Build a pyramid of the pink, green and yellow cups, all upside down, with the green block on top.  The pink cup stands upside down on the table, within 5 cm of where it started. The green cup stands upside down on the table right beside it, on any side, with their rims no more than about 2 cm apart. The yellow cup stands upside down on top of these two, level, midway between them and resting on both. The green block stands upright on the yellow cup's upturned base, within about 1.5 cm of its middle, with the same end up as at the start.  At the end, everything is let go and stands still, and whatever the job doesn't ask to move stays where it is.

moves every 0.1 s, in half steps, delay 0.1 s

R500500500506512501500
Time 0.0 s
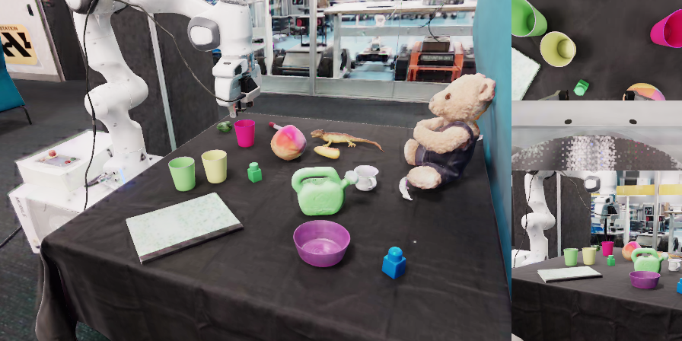C528 R482585507498600501453500412080e380502559

R500500502512522501500
R499502506522534504500
R497502510529542509500
R499504516533546511500
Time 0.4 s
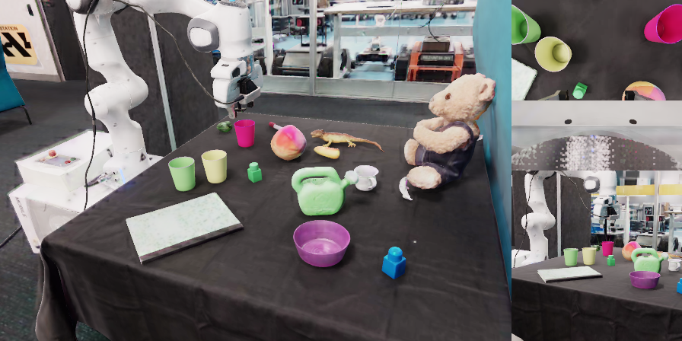C528 R482586508498600509443506418080e381502558

R500504520535548513500
R502506526535546513500
R501506530535546513500
R501506532537546513500
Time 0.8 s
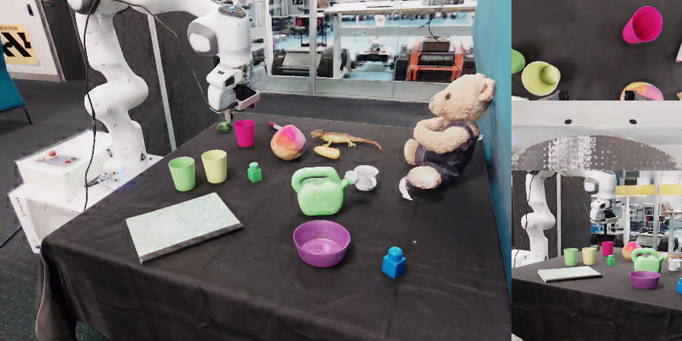C528 R481588512497597526425515435080e383503557

R499506536537548513500
R499508538537546513500
R497510540537546513500
R494512544537546513500
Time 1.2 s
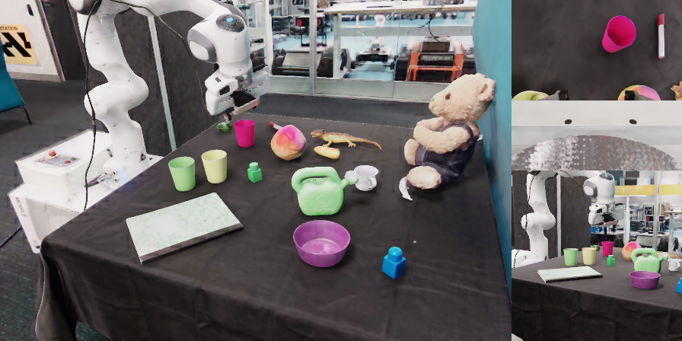C528 R481590518500590543412521457080e384503556

R490514545539546513500
R488516549539546513500
R486516551541544514500
R485516553541544514500
